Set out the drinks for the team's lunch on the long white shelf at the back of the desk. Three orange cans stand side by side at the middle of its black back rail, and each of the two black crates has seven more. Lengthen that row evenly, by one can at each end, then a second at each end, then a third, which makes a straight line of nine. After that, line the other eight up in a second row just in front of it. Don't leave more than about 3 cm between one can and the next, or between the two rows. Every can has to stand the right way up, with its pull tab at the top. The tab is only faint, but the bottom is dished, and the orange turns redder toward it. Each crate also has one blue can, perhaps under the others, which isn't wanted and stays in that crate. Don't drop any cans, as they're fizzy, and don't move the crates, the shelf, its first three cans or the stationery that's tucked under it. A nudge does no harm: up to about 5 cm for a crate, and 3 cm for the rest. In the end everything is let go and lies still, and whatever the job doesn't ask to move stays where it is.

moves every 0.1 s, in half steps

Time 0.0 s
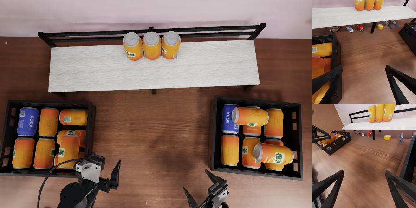C579 R529680222445540574583518552093 L455676241529561574595490471094

R509490502496502499500 L491490504496496501500
R515482502491506498500 L483482506492494502500
R531460507486512493500 L469462514490488501500
R538426513488514493500 L461434525494486500500
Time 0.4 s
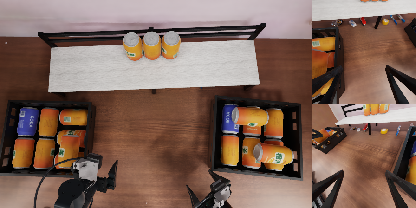C579 R534682223452550572588520544093 L451677240523569569597490478094

R550410524488518493500 L453426527494486500500
R553414528485516491500 L449428526492486502500
R541428522490510494500 L458440523496490501500
R542432528492510492500 L455440526496490501500
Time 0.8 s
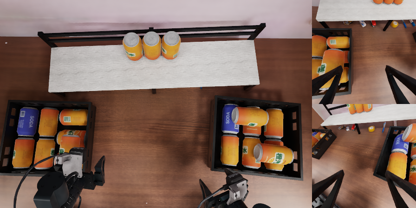C579 R543674226464561571593521529093 L443670242516574566599489488094

R548436533489512490500 L444442525492488502500
R549438537489514490500 L445444527492490502500
R556444541489514488500 L442448525492490502500
R565448545488518487500 L436452525492488502500
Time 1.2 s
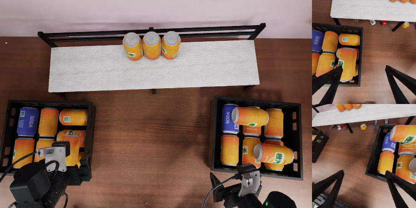C579 R553668231474572564597520517093 L431665244507582557599490501094

R566452547488518485500 L436454525492488502500
R568454548488520485500 L434456523493488504500
R573454551485520483500 L430458524493488504500
R573454551485522483500 L428462525493488504500
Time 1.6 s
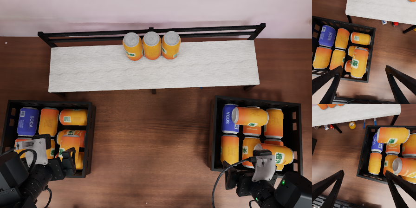C579 R563665238484582556599516504093 L420662246501587550599491513094

R576456555485522483500 L424464524491488506500
R578458554485524483500 L421466523489486507500
R574458553488522485500 L423468520490486509500
R571462550486522487500 L426470519492486508500
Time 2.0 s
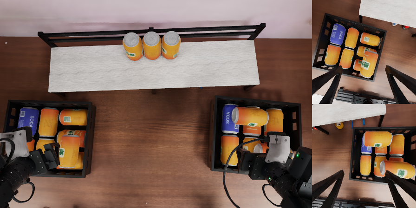C579 R572662245493588547599510495093 L410659248498590543597492521094

R566464547489522488500 L434474517492488508500
R561466544491522488500 L440474516494490508500
R551468536493518489500 L450478513496492507500
R542470528496516491500 L459480511498494507500
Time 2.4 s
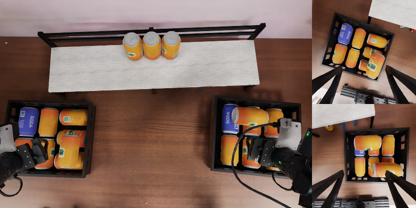C579 R580660252501593537599505486093 L401658249494593537596495528094

R538472525498514492500 L463480510498494507500
R533474523500514494500 L466482511498494507500
R530476521500512494500 L466482511498494507500
R528478520501512496500 L467484509497496505500
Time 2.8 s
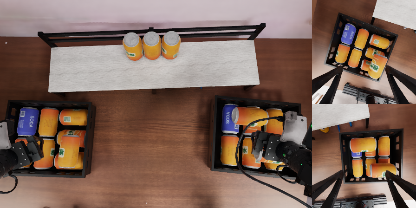C579 R584659254504594534598502482093 L398657250492594534595497530094

R528478520501510496500 L467482509499494504500
R525478518499510496500 L467484509499496504500
R525478518499510496500 L471484509500496506500
R521478515503510495500 L475486508500496506500
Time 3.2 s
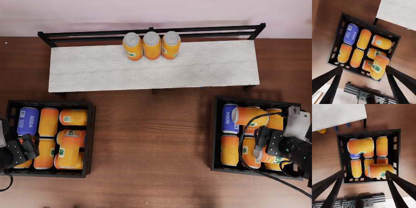C579 R586658256506595531598500480093 L396656251491594532595497532094

R518480512505508497500 L481486505
R515480509505506497500 L483486505
R513480509505506497500 L485486506
R513480509505506497500 L485486506
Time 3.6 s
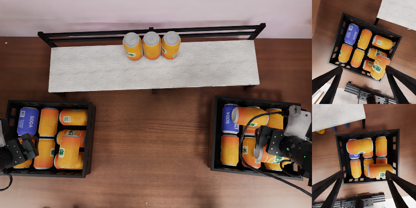C579 R586658256507595531598500479093 L395656251491594532594498533094

R513480509505506497500 L485486506
R510486506 L488490503
R505494503 L492496502
L496498501
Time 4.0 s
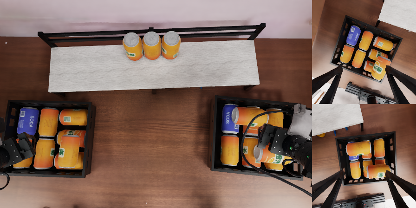C579 R588656257509594533597499477093 L393655251489594532594499534094

hold
hold
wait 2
R501498502499502502492
R501498504497506505492
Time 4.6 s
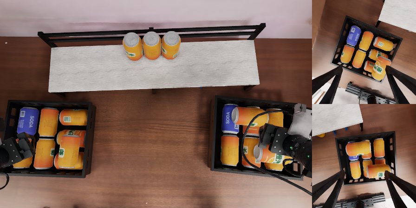C579 R588655257509594532597499476088 L393655251489594532594500534094

R501496510496516507500 L505504495506502498493
R499494513494526510500 L508506490510504499493
R499492519493534514500 L516512483514508498500
R497490521492540517500 L529516476514510496500
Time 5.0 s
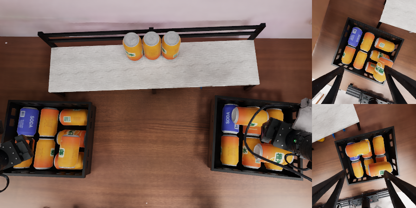C579 R589654258507596526593503463086 L392655250487592536594500533087

R498490523492546518500 L534520473517514494500
R496492524492548518500 L538526470521516493500
R493494522493548520500 L542532464523518494500
R491496523493548520500 L548534463527522493500
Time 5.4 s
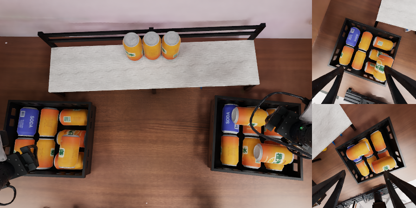C579 R590653261504598518581507441086 L395658245488588547596498529087

R490500523495550522500 L550534460529524492500
R488504524498550523500 L552536462529526492500
R487510520498550525500 L555538463530528494500
R486512516498550525500 L555538465531530494500
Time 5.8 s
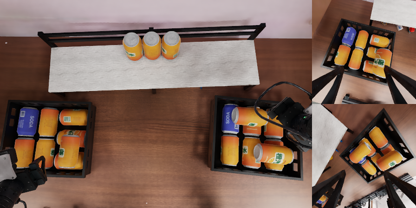C579 R590653264500599516563512423086 L399663237492580559598495521087

R488516516498552523500 L556536467531530494500
R491516515498554523500 L558534468534530495500
R493516514498554523500 L562536467533530493500
R493516514498554523500 L566536466533530493500
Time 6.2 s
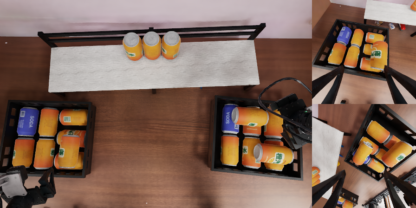C579 R589656265495599515539515409086 L404669230497571570599492513087

R489526515496552524500 L566536468533532493500
R489538515496552524500 L567534470535532493500
R488536511498552523500 L555526490537530501500
R486538504497552521500 L545520507537528507500
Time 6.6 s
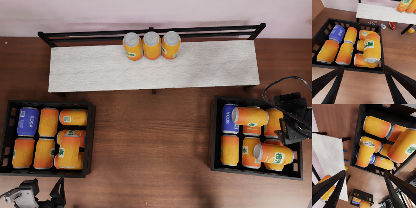C579 R589660268491598516513517402086 L410674224504562578599490503087

R481544499499544519500 L539518517531524507500
R481544499500534515500 L536518518525518500500
R478534493501526512500 L533518516517514495500
R479512491504516509500 L532514512513512493500
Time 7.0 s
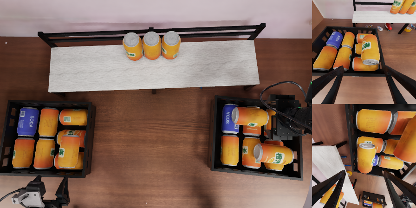C579 R588669269489598516494515401086 L411676226506555583600495496087

R479504491504508507500 L530512511510508491500
R480504495503504505500 L528514511510508491500
R482508494 L528516513508506490500
R482510494 L528516511507506488500
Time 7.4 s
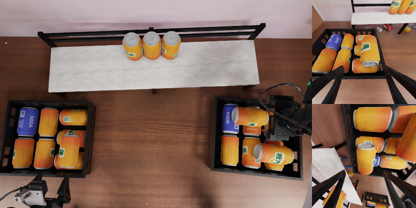C579 R588671269488598516490515402086 L412677227506553584600497494087

R482510494 L526516512505504486500
R482510494 L523518510503504487500
R482510494 L525520508503504487500
R483504492 L524520504501502487500
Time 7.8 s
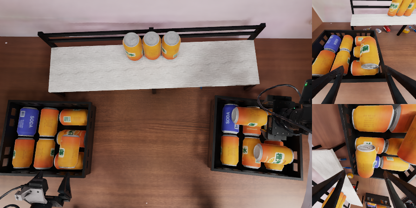C579 R588674270488598516489515402086 L412677229508552585600496494087

R483498492 L521520501501502489500
R483496492 L519518501502502491500
R483496492 L518518499500504492500
R483496492 L520516499500504492500
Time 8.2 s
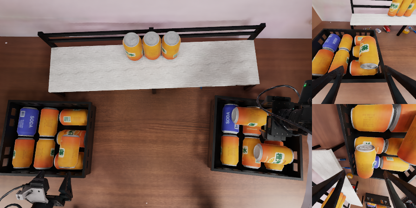C579 R588675269488598516489515402086 L413678229508552585600494494087

R484492494 L516512500500504494500
R489490499 L513506501501502496500
R492494500 L509502502
R494500502 L504498501
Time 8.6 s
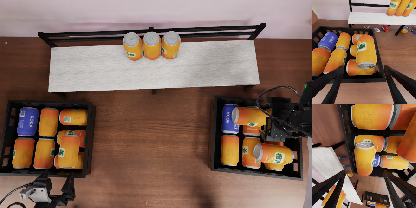C579 R586673269487598518489517402086 L415679229510552585599492493087

R496502501
hold
hold
hold
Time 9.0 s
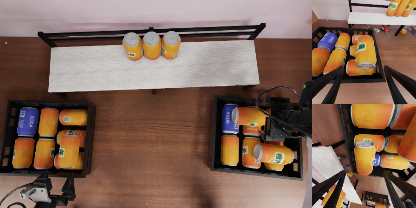C579 R586673269487597518490517402086 L415679229510552585599492493087

hold
R498510501499502498500 L502504508502502499500
R495520503 L506510515
R488538503 L514522529501502496500
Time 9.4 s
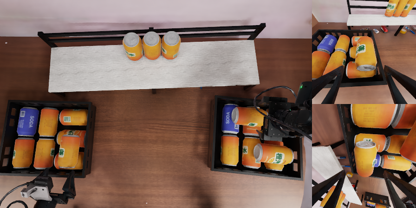C579 R585676270487597519490517402086 L416679231512549586599495489087

R487548505497500497500 L514530540497498490500
R489562505495502497500 L512542546492494486500
R495570505493504498500 L507552550487488483500
R501566504493506498500 L501552543485486483500
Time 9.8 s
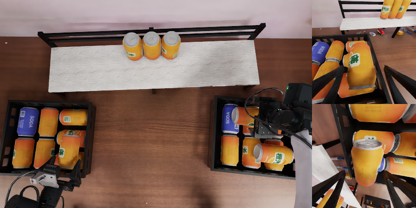C579 R582684272487597520491519402086 L420683241518545587598494483087

R504564501491506498500 L495544536486482487500
R506550498491504498500 L488528524490484492500
R509538496491504498500 L485520514491486496500
R510532497491504498500 L485514506494488500500
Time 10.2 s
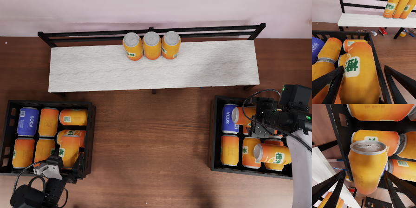C579 R582687273487597522490520403086 L420686245517547587599489487087

R509530496491504498500 L488508503494490502500
R509530496491502498500 L490508501494492502500
R509530496491502498500 L490508501494492502500
R509528496491502498500 L489508499497494503500
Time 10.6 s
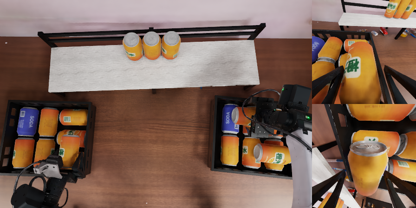C579 R582688273487597521490520403086 L419686245516547587599489488087

R507524496491502498500 L489508499497494503500
R507516496494502500460 L492506500497496503460
R506506498498502499460 L494504500499496502460
R504500499500502500460 L498502501498498501460
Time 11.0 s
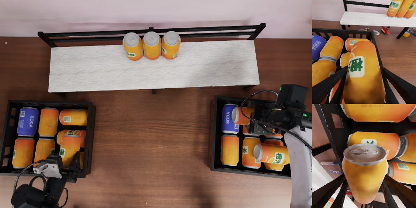C579 R583691272488598518489517402066 L419687245514548587599490490066

R504500499500502500460 L498502501498498501460
R504500499500502500460 L498500501500500500460
L500500500500500500460
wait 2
R501486502 L497482503502500501490
R501470502 L495464505503500503490
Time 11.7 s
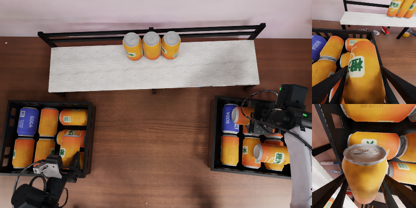C579 R583691272488598518489516402066 L419687245514549586599489491066

R501452504 L497450503
R503436510506500498490 L497440503
R504434522514498496490 L496440507507502504490
R505436526516498498490 L495440514510502506490
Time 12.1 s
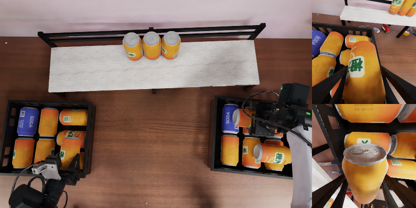C579 R583688270488598513488512401066 L419686243513554583599486493066

R504446522514498498490 L494440516514504507490
R504450522514498498490 L494440518514504507490
R502452522514498498490 L494440518517504508490
R501454520514498498490 L493442520517504508490
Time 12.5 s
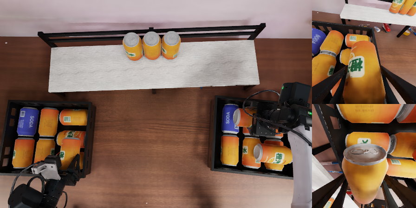C579 R583687270488598513488512401066 L419686242513555582599485494066

R502456522514498498490 L495442520518504508490
R502456522514498498490 L495442520518506508490
R501462518512498499490 L496446517516506506490
R498474509508498500490 L500460515514506505490
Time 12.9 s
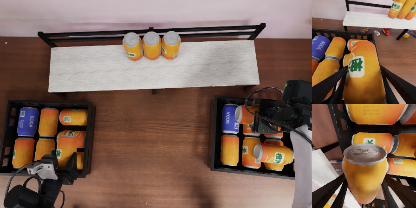C579 R583684272489598517488515402066 L418681244512552585599489493066

R499482502 L504478507509504502490
R498484501 L504492501
R499484502
R499484502
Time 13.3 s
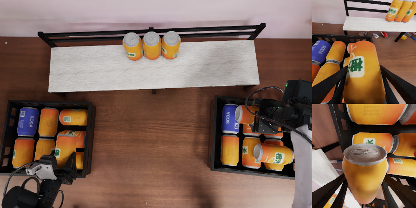C579 R583684272489598516488515402066 L418679245513549586599490491066

R499486502
R498490501
R498494501
hold
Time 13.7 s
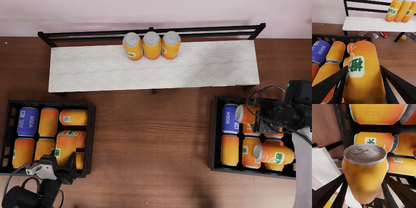C579 R583682272489598518489517402066 L419679245513549586599489491066

hold
hold
L504494501496500501490
L511486501493502504490
L525478500481502507490
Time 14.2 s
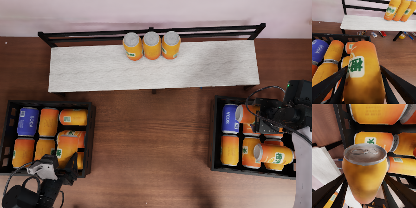C579 R583682272489598518489517402066 L421678245516552584599488489066

L531472498471502509490
L534476497464500511490
L531482498458498513490
L531492498452496514490
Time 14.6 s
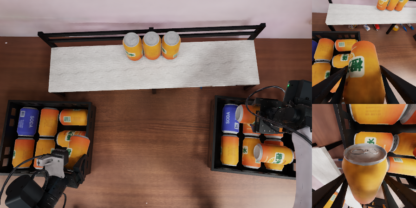C579 R583682272489598518489517402066 L431673243521569569598487483066

L528496497451494517490
L526504497450492521490
L524506498452492523490
L520516497452492523490
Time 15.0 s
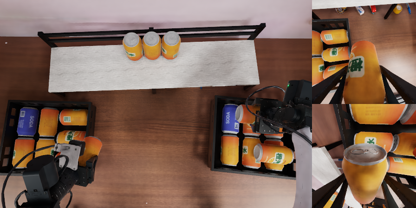C579 R583682272489598518489517402066 L441672242520587545597487482066

L519524495450492523490
L519532495450494523490
L519536495452496523490
L516540492452498523490
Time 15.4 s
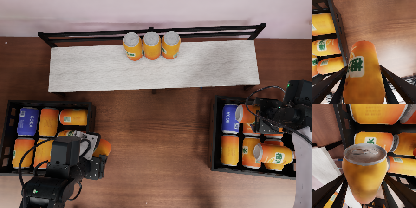C579 R583682272489598518489517402066 L448676240514597518598489483066

L516542490452500523490
L518544489452502523490
L519546487450504523490
L519546485450504523490
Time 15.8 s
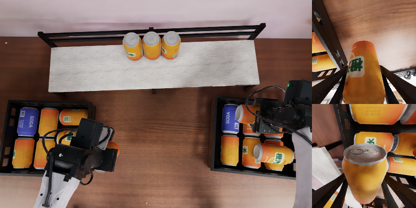C579 R583682272489598518489517402066 L454681240509599491598490482066

L520548482450506521490
L522546480450506521490
L523546477447506520490
L520550480453506518490
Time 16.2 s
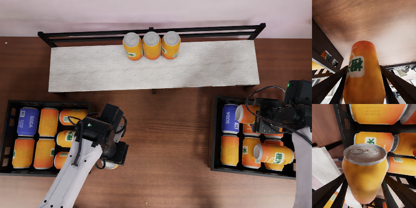C579 R583682272489598518489517402066 L459686239501595469598492481066

L512550482462506514490
L503540481472504513490
L494532479478504512490
L492528477482504511490
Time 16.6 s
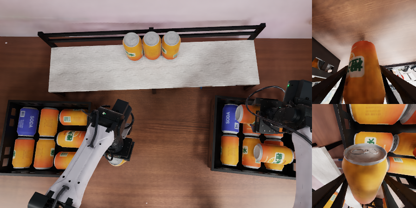C579 R583682272489598518489517402066 L462693240498591458598493480066

L490530478484504510490
L488530478486504510490
L488532478486504510490
L487526472484504510490
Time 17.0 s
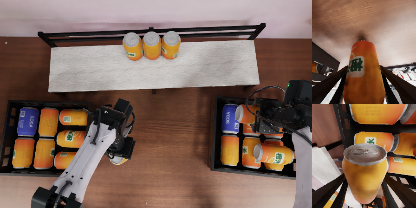C579 R583682272489598518489517402066 L463695240498590457598493480066

L484528471485504512490
L482530472487504512490
L482528472485504512490
L480526464483504513490
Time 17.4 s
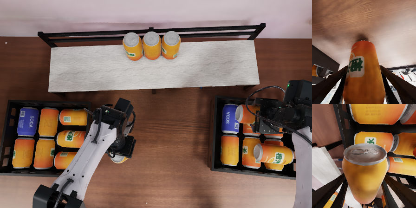C579 R583682272489598518489517402066 L463697242499591458598492480066

L478524462483504513490
L478520462483504513490
L478520462483504513490
L478520462483504513490
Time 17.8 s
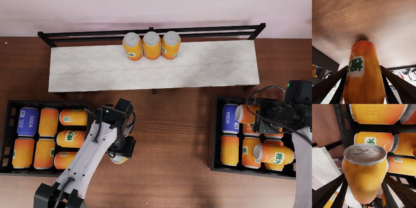C579 R583682272489598518489517402066 L463698240498590456598493480066

L481516468485504512490
L484510477490504509490
L491508488496504507490
L492508492495502505490
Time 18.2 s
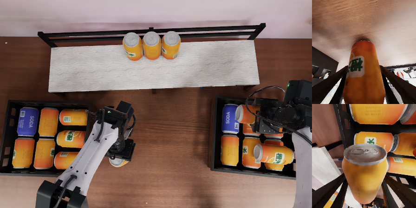C579 R583682272489598518489517402066 L462698238496588452598494480066

L492506494497502505490
L493506496
L493506498
L496506499
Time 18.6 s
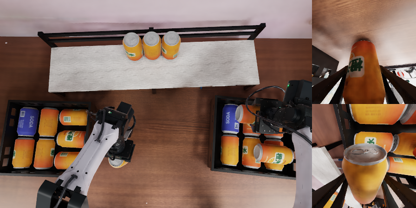C579 R583682272489598518489517402066 L461698237494587452598495479066

L496506501
L498506501
R497496511507496496490 L498506501499500502521
R492490525513492493490 L498506501501500502521
R487484530517486487490 L498506501501500502518
